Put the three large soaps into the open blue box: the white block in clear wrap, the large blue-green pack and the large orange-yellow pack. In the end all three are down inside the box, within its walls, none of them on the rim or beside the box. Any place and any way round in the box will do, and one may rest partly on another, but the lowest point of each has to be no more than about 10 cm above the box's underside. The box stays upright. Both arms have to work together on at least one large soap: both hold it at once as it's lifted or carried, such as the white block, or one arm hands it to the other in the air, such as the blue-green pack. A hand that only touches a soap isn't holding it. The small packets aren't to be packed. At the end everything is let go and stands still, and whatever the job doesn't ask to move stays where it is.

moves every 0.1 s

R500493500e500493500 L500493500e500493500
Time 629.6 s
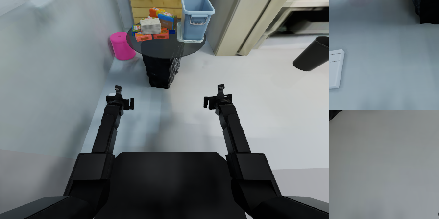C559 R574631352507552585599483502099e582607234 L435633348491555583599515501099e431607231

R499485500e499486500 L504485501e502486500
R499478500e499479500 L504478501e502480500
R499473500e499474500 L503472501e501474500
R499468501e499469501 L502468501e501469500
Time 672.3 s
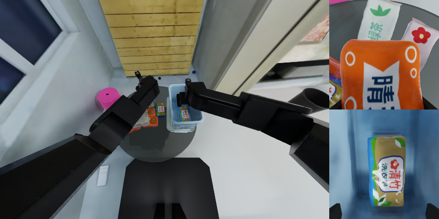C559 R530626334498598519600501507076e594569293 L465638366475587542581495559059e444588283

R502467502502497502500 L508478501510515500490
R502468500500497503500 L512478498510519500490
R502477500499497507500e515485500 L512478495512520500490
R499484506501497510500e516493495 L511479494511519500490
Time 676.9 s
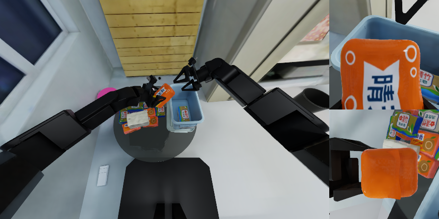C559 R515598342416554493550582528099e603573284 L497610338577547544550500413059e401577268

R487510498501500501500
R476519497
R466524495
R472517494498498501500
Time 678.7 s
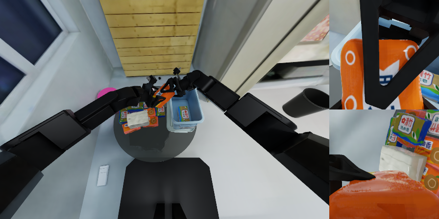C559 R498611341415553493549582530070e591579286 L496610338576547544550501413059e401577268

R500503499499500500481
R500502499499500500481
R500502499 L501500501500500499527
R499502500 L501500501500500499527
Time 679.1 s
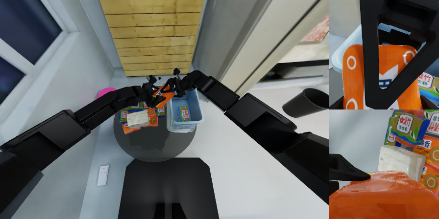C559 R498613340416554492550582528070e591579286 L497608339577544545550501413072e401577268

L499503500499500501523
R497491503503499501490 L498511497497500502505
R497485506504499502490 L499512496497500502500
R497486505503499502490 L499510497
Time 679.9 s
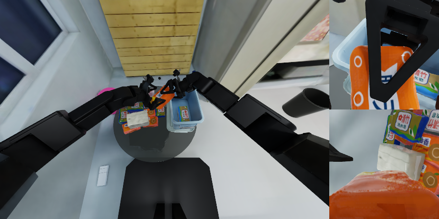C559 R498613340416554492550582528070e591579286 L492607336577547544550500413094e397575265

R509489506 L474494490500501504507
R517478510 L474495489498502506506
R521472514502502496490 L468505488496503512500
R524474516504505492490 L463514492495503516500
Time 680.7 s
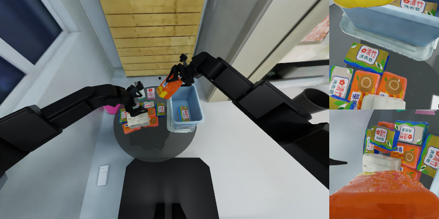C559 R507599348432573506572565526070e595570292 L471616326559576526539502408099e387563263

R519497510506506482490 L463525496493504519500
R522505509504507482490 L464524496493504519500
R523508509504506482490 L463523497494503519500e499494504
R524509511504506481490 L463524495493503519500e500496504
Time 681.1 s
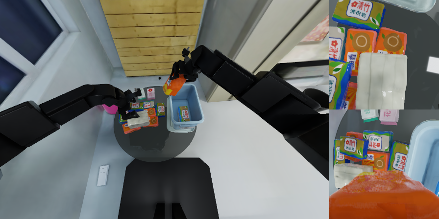C559 R514599353452586517587544523070e595563296 L460625323539591513532500405099e386560266

R525508513504507481490 L467525497494502517500
R524508512504508482490 L474524499496502514500
R516508507502505489490 L484515501498502508500
R515509506502504489490 L493515502499501504500
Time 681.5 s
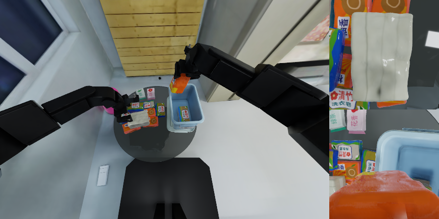C559 R520600357471592526595525517070e594557300 L451632321525596507529499404099e387560267

R518510508502505488490 L499517504
R517508510503505488490 L503518503
R511506508501504492490 L504513500499500501500
R510507506500504493490 L503512499
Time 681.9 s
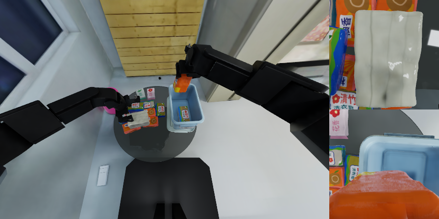C559 R523600359482594530598514515070e593554302 L451636322524597508529500404099e389561268

R512508507501504493490 L502513498
R514509507501504492490 L503515498
R514508507501505492490 L504514498
R513507507501504493490 L503514498
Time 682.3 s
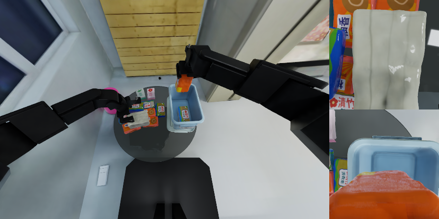C559 R525601360490594533599506512070e591552304 L451639323524597508529500404099e390563269

R511506507501504493490e496488507 L503514498
R512507507500504494490e497488506 L503513497
R511506505499503495490 L502509498
R509506504500503498490 L502506498
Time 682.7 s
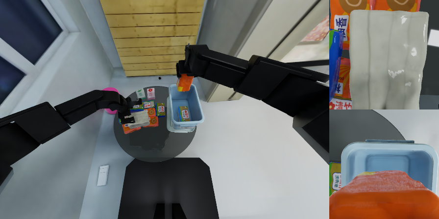C559 R526601361495594534599502510070e590549306 L452641323524597507529500404099e391564269

R508507503499502498490 L501505498
R508507502499502498490 L501505498
R509507503499503498490 L501505498
R509507503499503498490 L502505498
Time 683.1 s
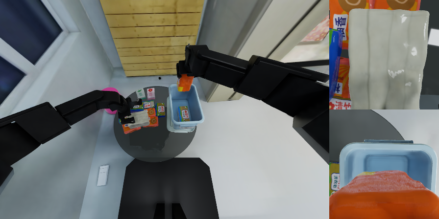C559 R527602362496594534600501510070e590549306 L452642322524597507529500404099e391564269

R507506502 L502503499
R504504501
R502502500
R501501500
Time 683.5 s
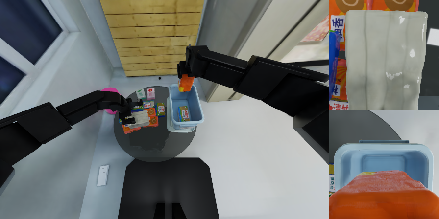C559 R528602362497594533600500508070e590550306 L452642322524597507529500404099e391564269

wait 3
R501516501 L501504500500502501500
R500531501 L503508500
R500536497 L505507500500502500500
R499541493497500501490 L505507501500502500500
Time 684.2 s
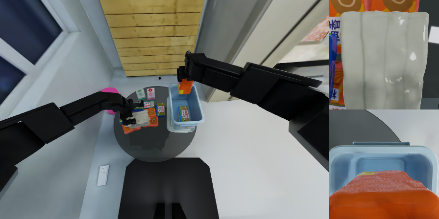C559 R529612363498594535600499509070e589554304 L453645322523597506527500404099e393565270

R498539497 L504508500500502500500
R500531500 L503507500500502500500
R499534498 L503506500
R499537498 L502508501
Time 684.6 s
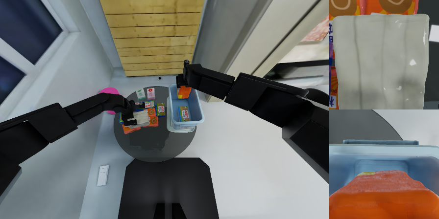C559 R529623364497593536600499509070e586560302 L454648322523597506525501403099e394566271

R499534497 L502507501
R500536496 L502508500
R499538497 L502508500
R499534498e487521491 L501509499
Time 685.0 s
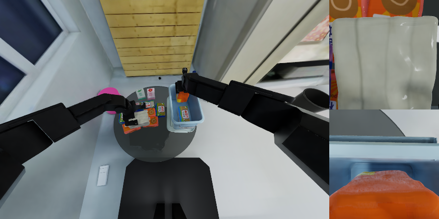C559 R529636364497594535600499510070e583566300 L455650323523597507525501403099e396568272

R499530496e489520491 L502510498
R500526497 L502510498
R500521497 L502510498
R500516498 L502508498
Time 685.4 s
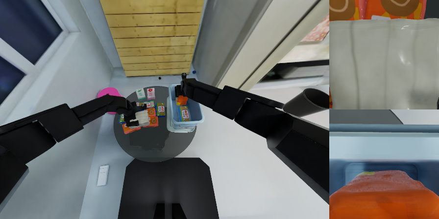C559 R529644364497594534600500509070e580571298 L456653323523597506524501403099e397569273

R499514497 L502507499
R498513496 L502507499
R497513495 L502507498
R497513495 L502507498
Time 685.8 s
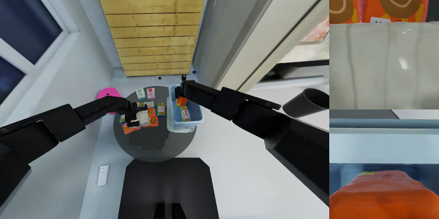C559 R529647364498594535600499509070e578572298 L456655323523597506524501403099e398570273

R497512496 L501507498
R497512496 L501507499
R498510496 L501506499
R497508495 L501504498
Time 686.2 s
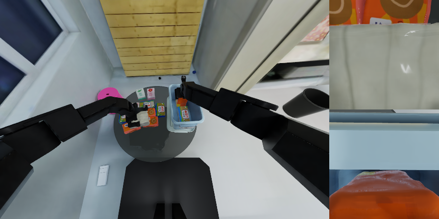C559 R530649365498594535600499509070e577573297 L456657323523597506524501403099e399570274

R497506495 L500503497
R496505495 L500502498
R496504495 L500501498
R496504495
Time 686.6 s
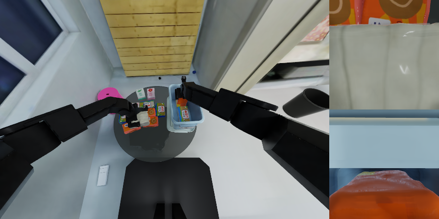C559 R530650364498594534600499508070e577573297 L456657323523597506524500403099e399571274

R496504496 L500501498
R497502498
R498500500
hold
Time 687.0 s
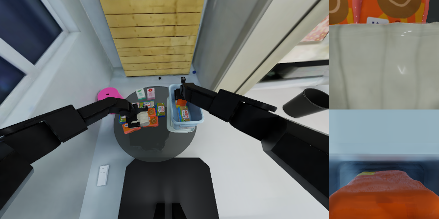C559 R529651363497594534600500508070e577574297 L456657323523597506524500403099e399571273

hold
R501501500500500499519 L500500500500500500462
R501501500500500499519 L500500500500500500462
R500501500500500500516 L500501500500500500475
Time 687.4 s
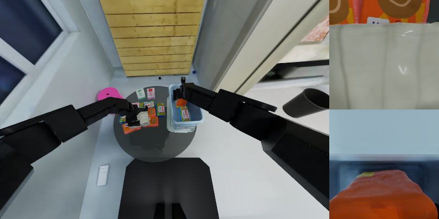C559 R529651364497594534600500508086e577574297 L456657323523597506525500403081e399571273

L500501500500500500481
L500501500500500500481
L500500500500500500481
hold
R500485500 L500485501
R500469499 L500469501
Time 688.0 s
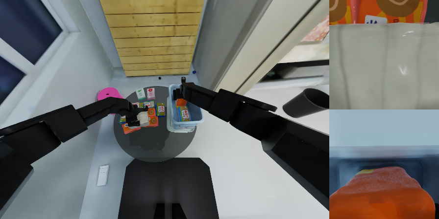C559 R528648362497595532600500507087e577573297 L457656321521598504525498403081e399570273

R497452503 L505451504502498498490
R504447506503498499500 L506440510504496498490
R505448503502498499500 L512431518506490497490
R502449501 L519428519507486496490
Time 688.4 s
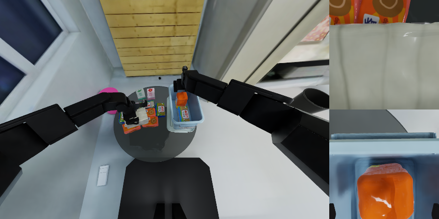C559 R528629363497595532600501507087e583566300 L458640320518598503537496407081e394567270

R508454500503498500500e521485501 L523426516507486495490
R516459499504499499500e525487497 L522427512506487496490
R530476494504500500500 L523440513507489497490
R538485495506500500500 L526451514507490496490
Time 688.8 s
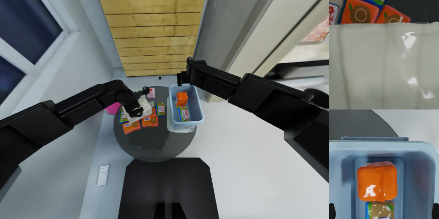C559 R534616363497593536600500508087e592561299 L463622321516598509556498417081e393566271

R544491494505501500500 L528459512506490497490
R541496491504500500500 L541468511505491496490e520500524
R539501487503500500500 L549473513506492495490e526500530
R539501487503500500500 L548479512506493497490
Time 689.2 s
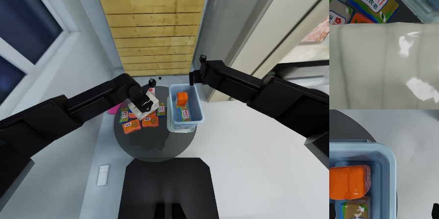C559 R548612362497590543600500508087e605559293 L475615324515598513570499428081e400567277

R529500491 L536485506504496498490
R526501490502501500500 L537487504503496497490e524497524
R526501488503500500500e522505477 L537487508503492498490e528493528
R534503484502500500500 L544484511504493499490
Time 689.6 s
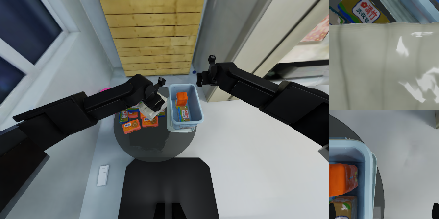C559 R558611360496588547600500508087e613559286 L487615325512598515578500437081e410569285

R530503489 L537485510504495498490
R525503489502501500506 L535490509503494498490
R521503488504500501506 L532493512503490499490e533490525
R527507482503500500500 L542493512503489498490e542487529
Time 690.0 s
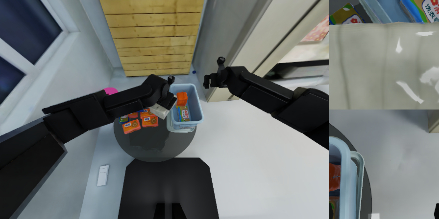C559 R567611357496586552600500508091e620559279 L499616326511598517586499448081e423570292

R522506485 L532490510503495500490
R521504486502500500500 L534491511503494498490
R520503487504499501500 L534495512503490499490e539490518
R526506482503501500500 L540497512503490499490e546487520
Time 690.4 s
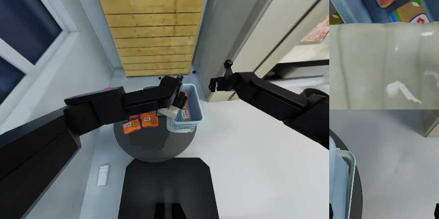C559 R574612354495582556600500508092e625558272 L511617328509598519591500459081e436569298

R522506486 L533493509503495500490
R516504488501500500508 L529491510503495499490
R513503490502499500508 L523493510502494499490
R516504488501500499505 L522493512503494499490e526484512
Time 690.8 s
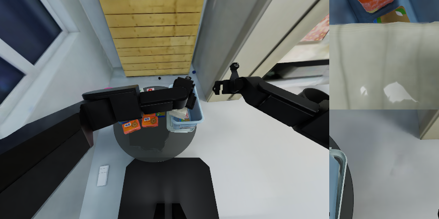C559 R579612352495580559600500508098e629558267 L521619328507598520594500467081e448568301

R514505489 L519492511503495499490e522480513
R511503490500500500500 L516488511503498501490
R509503491e506502488 L516488511503498498490
R509503491500500500500e505502488 L514490508502498498490
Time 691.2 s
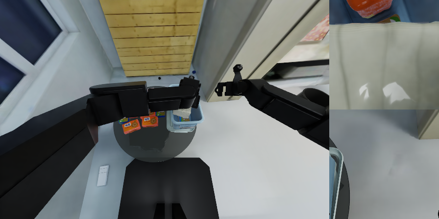C559 R582613350495580560600501508098e631557264 L525619330505598521596501471081e454564304

R509503493 L513491508502497498490e513487507
R509502493501500499500 L514491507502497498490e514486508
R510502493 L514488509504499500490
R508503492 L513487509504499498490
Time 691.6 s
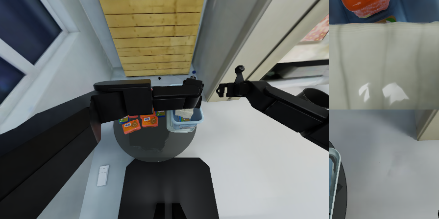C559 R584613349495579561600500508098e632557262 L528620329505598520597501474081e457562305

R506502494 L509489508503500498490
R505501495 L505490508
R504502495 L505490507
R504502495 L505489507
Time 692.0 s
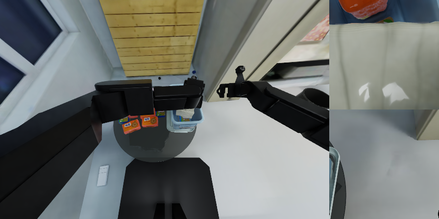C559 R584613349495579561600500508098e632557262 L529619330505598521597501474081e458562305

R503502496 L505489507
R502501498 L505490507
L504492505
L504495502
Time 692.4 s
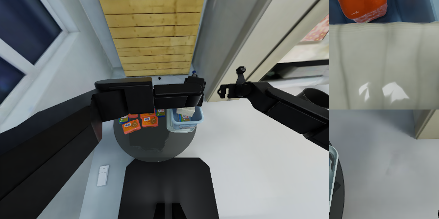C559 R585614348496579561600500508098e632557261 L529618331505597522597500474081e458561305

L502498501
L501499501
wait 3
L500511501500493500490
L499522501500485500490
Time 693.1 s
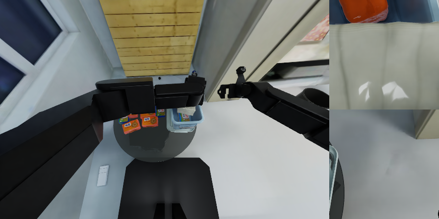C559 R585614348496579561600500508098e632557261 L530617333505597525598500481081e460562305

L500533497498483501490
L499539492496484501490
L499538494497489501490
L498535497498494500490
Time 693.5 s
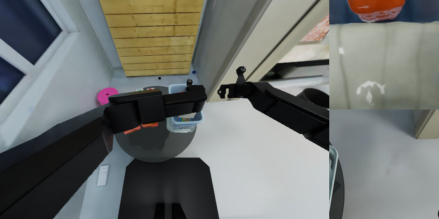C559 R585614348496579561600500508098e632557261 L530629333500597525600500499081e465571299

L497533497498497501490
L497530494497498501490
L500525493
L501516493
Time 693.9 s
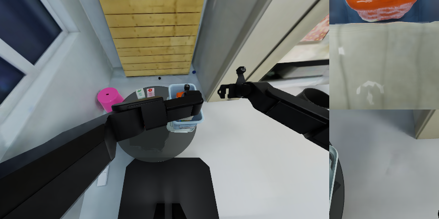C559 R585614348496579561600500508098e632557261 L529638333499597524600501501081e467576295

L501514493498499500490
L501514494
L501515493
L501515492
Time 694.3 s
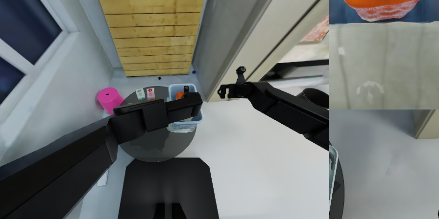C559 R585614348496579561600500508098e632557261 L529641334498597524600501502081e467578294

L501515493e503511491
L501514493
L501514491498499500490
L501511491
